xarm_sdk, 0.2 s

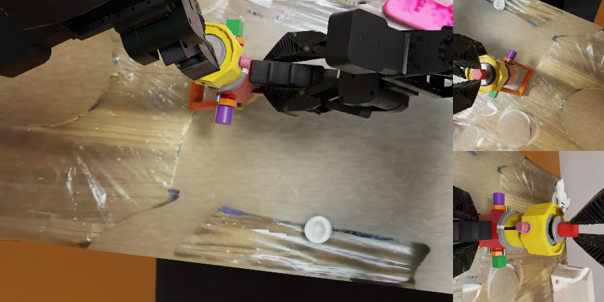R 301 -44 70, 7 86 -51, 100 -10 -2, 26. L 309 -2 201, -1 1 -100, 94 34 0, 16. Camera 146 -210 901, 8 25 -96, 2 -97 -25
right.set_servo_cartesian([301.4, -44.3, 70.2, -177.5, -59.3, 82.3])
right.set_gripper_position(233)
left.set_servo_cartesian([309.4, -2.4, 201.4, -179.8, -0.4, 109.8])
left.set_gripper_position(140)

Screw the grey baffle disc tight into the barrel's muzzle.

right.set_servo_cartesian([301.4, -44.3, 70.2, -177.5, -59.2, 82.2])
right.set_gripper_position(0)
left.set_servo_cartesian([309.4, -2.4, 201.4, -179.7, -0.4, 109.7])
left.set_gripper_position(285)
